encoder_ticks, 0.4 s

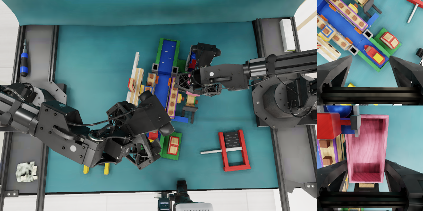R joints -4 5 26 -10 60 104, 47 -127 94, 15 -2 -99, -19 -98 -1, 52. L joints -26 5 -8 23 77 -59, -117 33 280, 24 -41 -88, -86 -51 1, 60. Camera -164 7 800, 21 0 -98, -2 -100 0
2006,2110,2344,1930,2725,3226,52,1757,2107,1962,2314,2920,1381,60

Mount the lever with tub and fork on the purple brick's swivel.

2003,2115,2336,1927,2728,3225,36,1758,2108,1962,2314,2920,1381,62
